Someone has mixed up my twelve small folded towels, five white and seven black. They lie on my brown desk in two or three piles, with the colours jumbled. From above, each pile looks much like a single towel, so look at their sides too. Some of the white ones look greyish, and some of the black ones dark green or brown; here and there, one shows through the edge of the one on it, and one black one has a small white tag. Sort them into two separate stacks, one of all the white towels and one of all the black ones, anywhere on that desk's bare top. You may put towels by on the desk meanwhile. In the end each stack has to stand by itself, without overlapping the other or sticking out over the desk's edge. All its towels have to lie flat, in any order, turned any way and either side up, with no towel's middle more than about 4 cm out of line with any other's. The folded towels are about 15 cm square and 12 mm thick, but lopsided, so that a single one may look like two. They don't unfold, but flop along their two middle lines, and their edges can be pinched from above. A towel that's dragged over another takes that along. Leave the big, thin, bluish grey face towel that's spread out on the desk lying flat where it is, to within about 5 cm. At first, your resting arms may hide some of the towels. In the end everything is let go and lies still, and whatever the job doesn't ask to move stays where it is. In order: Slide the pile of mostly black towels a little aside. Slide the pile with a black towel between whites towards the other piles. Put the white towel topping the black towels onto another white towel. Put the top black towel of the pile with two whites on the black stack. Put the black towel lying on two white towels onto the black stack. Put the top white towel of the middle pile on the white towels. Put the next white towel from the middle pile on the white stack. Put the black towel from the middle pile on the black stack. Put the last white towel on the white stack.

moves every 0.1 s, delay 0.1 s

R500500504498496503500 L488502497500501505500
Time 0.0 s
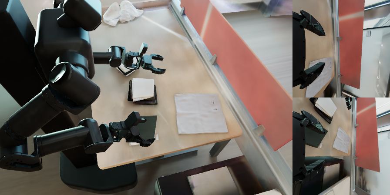C554 R510732369574559533537504407105e392659317 L537732486596528508509497400105e393688468

R500501507496492507500 L475504493500501509500
R504496512494486510489e537517470 L459505490501502514494e467483522
R506495515493483512489e552527469 L450508486500503518494e463478528
R510492516491481511484 L446507482501505519491
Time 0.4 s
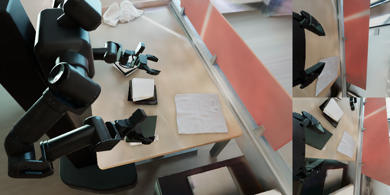C554 R507734372559571538550505413101e401664311 L525734483590543506508498400104e386685471

R510493517492481511489 L445507482501504519493
R511492518492481511487 L444507485501504519492
R510493518492481512491 L444506485500504520495
R511493519492481512488 L445506486500503520493
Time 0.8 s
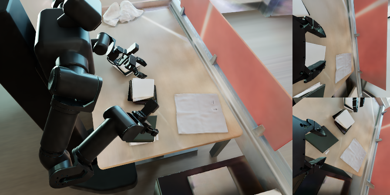C554 R507734380526587541573510432083e434676306 L499739475571570501501500400093e374677476

R513496514491482512491 L447505486501503519495
R508498511488480516488e630457486 L446506486501503519493
R511496509486477518491e635446501 L447505485500503519495
R514495504485478518489e621443514 L453505487500503517493
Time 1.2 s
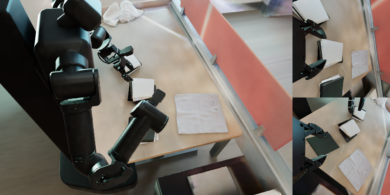C554 R505734390502592539585519450070e468671305 L475742469547588499496500400086e371675476

R518497499485481515493e599445525 L460504489500503514495e502502497
R516498498488486510493e568456525 L471502492500502510500e502501502
R512498500492490506500e542470520 L479502495501501508500
R505499501497495502500 L491501500501500504500
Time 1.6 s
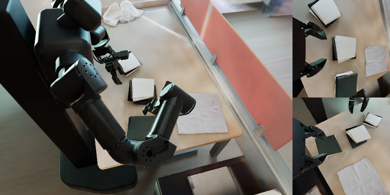C554 R509733390481595525589527464062e496658311 L462744464533594497493499400081e371675475

R503500500 L498501506
L501500504
hold
hold
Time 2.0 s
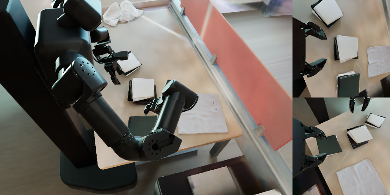C554 R510733390480595523590528466060e499655313 L461744465531595497493500400081e372675479

hold
L503516501
L505531500
L502548497
Re507486497 L503557496e513499524
Re508482496 L501551497e514502517
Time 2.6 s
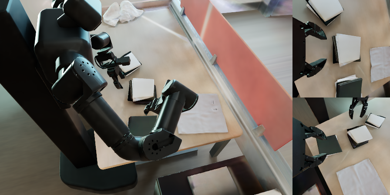C554 R510733391479595524590528466060e500654313 L464761465532595498494500400081e375674485

R501500497 L500542499
L503533497
L503529498
Re508482497 L512517497
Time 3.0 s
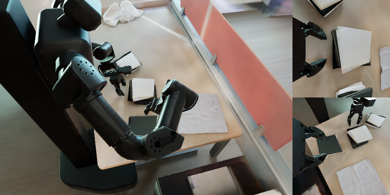C554 R510733390480595523590527466060e501651312 L464775465531595498494500400081e379676488

Re509479497 L520508496
R502500496 L527501496
L526500497
L526500496
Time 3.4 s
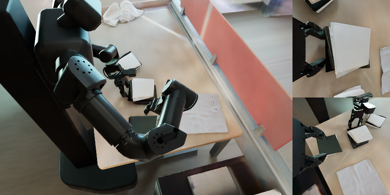C554 R510733390480595523590527466060e503646311 L473778465530595498493500400081e387681487

Re507485499 L526499497
Re507484499 L527499496
R502500498 L527499497
L527499496
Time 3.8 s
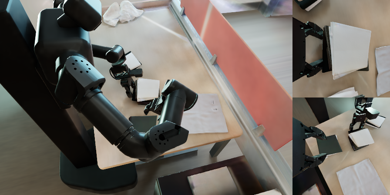C554 R510733390480595523590527466060e504644311 L482778464530595498493500400081e395685485

L527499496
L527499496
Re505488500 L526499497
Re505487500 L507489498
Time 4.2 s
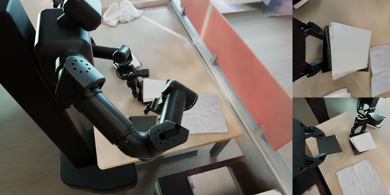C554 R510733391479595524590528466060e505643311 L493778463530595498494500400081e402688483

R501500498 L488478499
L481462499
L485450501
L492442509500502499500e494497503
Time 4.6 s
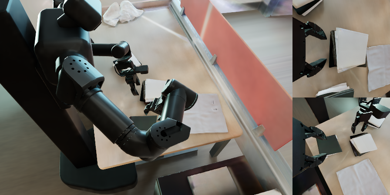C554 R510733391480595523590527466060e506640311 L488767463530595498493500400081e401687484

L491442519501503499500e502489532
Re504492501 L494462538505513501500
Re504491501 L493477548506523504500e519451590
L494490558508526504500e521429594
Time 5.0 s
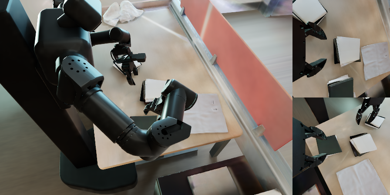C554 R510733391480595523590527466060e506639311 L484749472528596495479501402081e402679498

L492499558508526505500
L489501559508527505500
L489501558507526505500
L487502558508526506500
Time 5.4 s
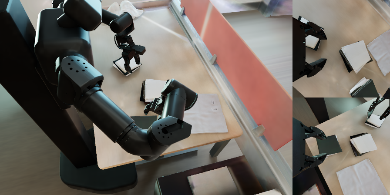C554 R510733391480595523590527466060e506638311 L482747496520598495444508417081e408650527

L486503558507526506500
L486503557507525506500
L486503560507525506500
L487503558506525506500
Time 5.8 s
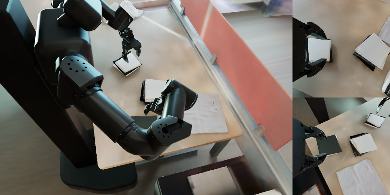C554 R510733391480595523590527466060e507638311 L478748522511599499414509451081e408632533

Re503494501 L487503562507524506500
Re503494501 L488503561507524506500
L487503561507524506500
L489502555506522505500
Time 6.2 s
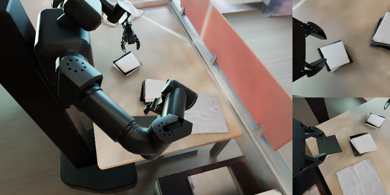C554 R510733391480595523590527466060e507637311 L474749543505600505402506482081e407628534

L492501549505519504500
L495501537504514503500
L497501529503510502500
L500501513501506501500
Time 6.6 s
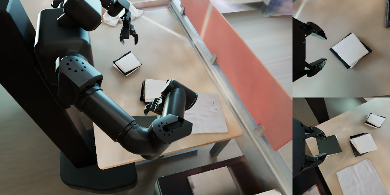C554 R510733391480595523590527466060e507637311 L470749563501599512401500511081e408630533

L501500504
hold
hold
hold
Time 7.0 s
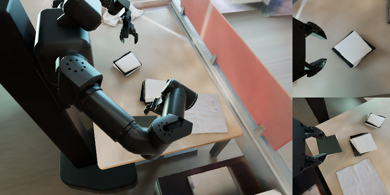C554 R510733391480595523590527466060e507636311 L471749564501599512401500512081e409634533

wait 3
L499515501
L499530502
L498545501
L498552504500498500500
L497545502
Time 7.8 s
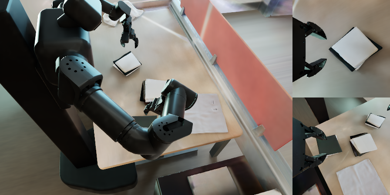C554 R510733391480595523590527466060e507636311 L470766565501599512401500512081e413644530

L498535502
L499526499
L499522494
L498513486
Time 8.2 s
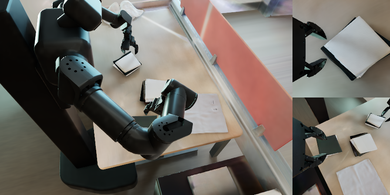C554 R510733391480595523590527466060e507636311 L470778564501599512401500511081e417654526

L496505480499499500500
L493502475
L492501477498499501500
L492501474
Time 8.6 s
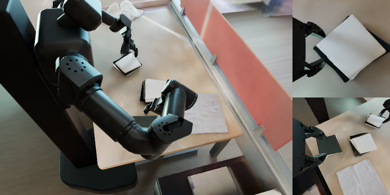C554 R510733391480595523590527466060e507636311 L469779555501599510400500510081e414654526

L492500474498499500500
L491501470497498500500
L490501468497498501500
L489501466497498501500
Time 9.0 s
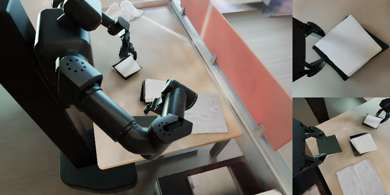C554 R510733391480595523590527466060e507636311 L467779546501600508400501507081e411652527

Re502495501 L490501466496498501500
Re502495501 L490501466496498501500
L490500467497497500500
L489500466497497500500
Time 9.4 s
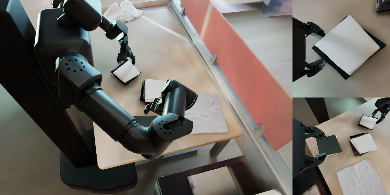C554 R510733391480595523590527466060e508635311 L464779531501600503400501503081e407650527

L489500466497498501500
L490500466496498501500e491503497
L489501466496498501500e490504496
L490502465497498500500
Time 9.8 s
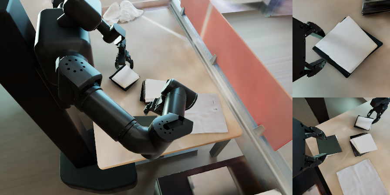C554 R510733390480595523590527466060e508635311 L461779518500600499400500499081e404651526

L490501464497498500500
L490500464496498500500
L490501464496498500500
L490501464496497501500
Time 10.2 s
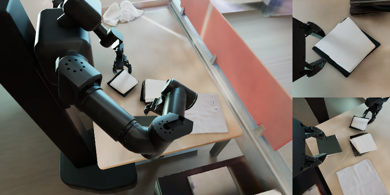C554 R510733390480595523590527466060e508635311 L458779506501600495400501496081e402652525

L489501463496497501500
L489501464496498500500
L489501464496498500500
L490501469497498501500
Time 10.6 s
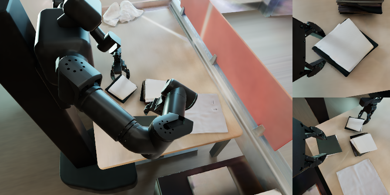C554 R510733391480595523590527466060e508635311 L455779491501599490400501492081e400655523

L491500473497498501500
L494500484
L496501493
L497501499
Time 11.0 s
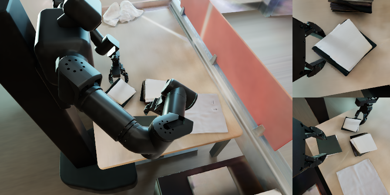C554 R510733391480595523590527466060e508635311 L454779485501599488400500490081e399657521

L497500499
L497500499
L497501499
L497501499
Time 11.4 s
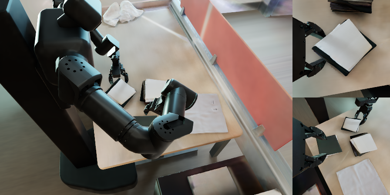C554 R510733391480595523590527466060e508635311 L454779485501599488400500490081e399657521

L498500500
hold
hold
hold
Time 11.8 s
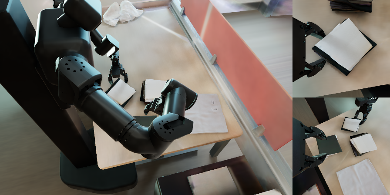C554 R510733391480595523590527466060e508635311 L453779484501599487401499490081e399657521

hold
R500501503500503500500 L499497511500500499507
R500502507500505499500 L498494521500500499507
R501505513500509497500 L501479523501497500500
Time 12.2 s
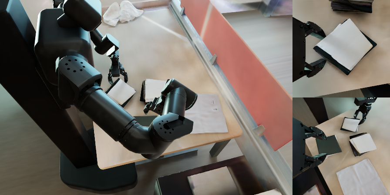C554 R510733392481595524589527464060e508636311 L453778487501599487401500490084e399654523

R500506519500512496500 L504465516500493499500
R499507526500516496500 L511448508498490497495
R499508532500519495500 L513439506497488498494
R497509532500518495494 L523449501497486497491
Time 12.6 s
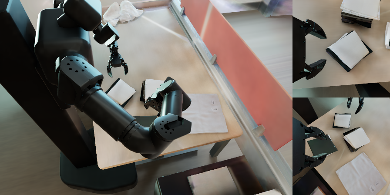C554 R511735403495596527579520443060e507641314 L455759493505599485403501474085e401638530

R495510531501517495494 L530463499498484497493
R495509528501517496495e492528510 L533477495496479496491
R493507525501517497500e491529511 L538484496496477494494
R495506527501517496500 L540490494496476495491
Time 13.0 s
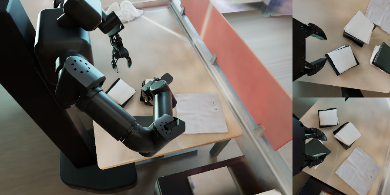C554 R511738413508596527566515426055e506649318 L464749492512598483413502450076e404631533

R494507527501516496500 L543493492496476495494
R495507528501516496500 L547494492495475495491
R495508528500517496500 L547495492495475495494
R496508528500517496500 L548495492495475494491
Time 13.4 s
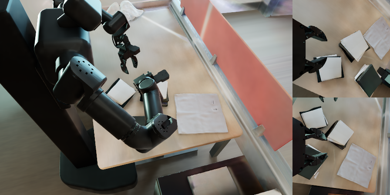C554 R511740424522595524546512412054e503660326 L480747488523596483436502423067e403647527

R495508528501516496500 L546495491495475494494
R497509527501517495500 L546495493495474495491
R496509526500517496500 L546495492494475495494
R494510523500515497500 L542495493495477495492
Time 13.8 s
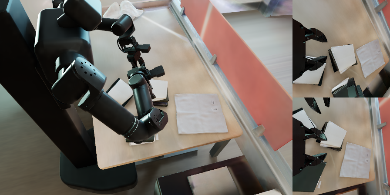C554 R511742436535592518524510403054e498670339 L497746485534593488468500405058e406670513

R496508521500513497500 L536495493495480496495
R496508514499510498500 L527496494496485497495e517519473
R497506511499507499500 L521496497497489498500e513509487
R498505504499504499500 L512498501499494499500
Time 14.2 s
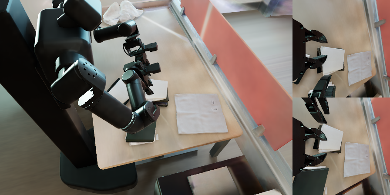C554 R510744445541590512506510401054e492676352 L510745482541591494495495400051e412683497

R499503500 L506498499
R499503497 L502499500
R500502498 L502499500
R500502498 L502499500
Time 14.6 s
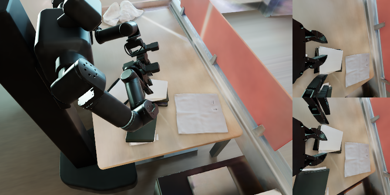C554 R510744445542590511505510401054e491677353 L511745482542591494496495400050e414684496

L502499500
hold
hold
hold
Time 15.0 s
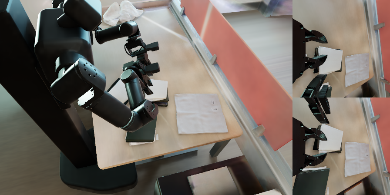C554 R510745445542590511505509401054e491677354 L511745482542591494496495400050e415684496

hold
R502509499500502500500 L513510496500502500500
R503518498500503500500 L527519492500503500500
R503529498500504501500 L533528489500505500500
R502535498500505501500 L535533488500506500500e535491511
R501533497500504500500 L521532493501504501500e524493508
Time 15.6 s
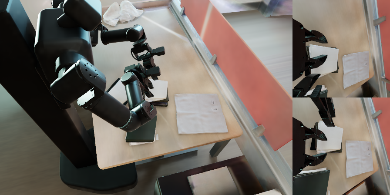C554 R512755444542590509499510400054e488679355 L524755477542590490491494401050e423683498

R499528498 L508528499
R499516499500500500460 L500517500500500500460
R499506500500500500460 L499507500500500500460
R500501502500500500460 L499502500500500500460
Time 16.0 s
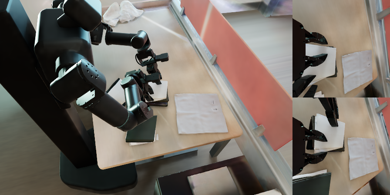C554 R512763443543590507498509400026e485681356 L527762478542590491490495401023e428681499

R500500502500500500474 L497503499500500501477
R500497506502499500485 L496503493498501501489
R500496507502499500489 L497502491498501501489
R500496507502499500489 L497502492498501501489
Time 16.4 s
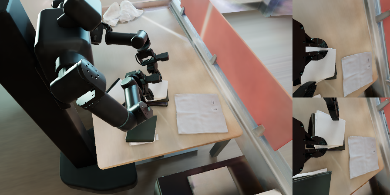C554 R512763442542590506497508400011e485681356 L527762479542590493491497400011e428681499

R500496507502499500489 L497502492
R500496507 L497502492
R500496507 L497502492
R500496507 L497502492
R500496506 L497502492
R500496506 L497502492
R500496506 L497502492
R501496506 L497501492
R500482504 L497487494
R500467501 L498472497
R496458503502496499490 L490463499499498499490
R491459502501494499490 L482460504501494499490
